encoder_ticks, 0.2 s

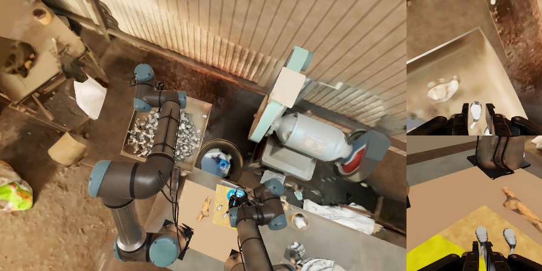R joints -62 -97 -137 -62 125 -311, 233 -39 26, -58 34 -74, 50 87 0, 11. L joints 109 -50 78 -119 -90 127, 635 543 31, 0 -1 -100, 95 -31 0, 27. Camera 301 143 1234, 20 7 -98, 38 -92 1
1340,946,484,1346,3465,-1486,11,3293,1483,2939,698,1023,3498,27

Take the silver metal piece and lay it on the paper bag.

1340,946,485,1346,3465,-1486,33,3293,1493,2947,681,1023,3498,26
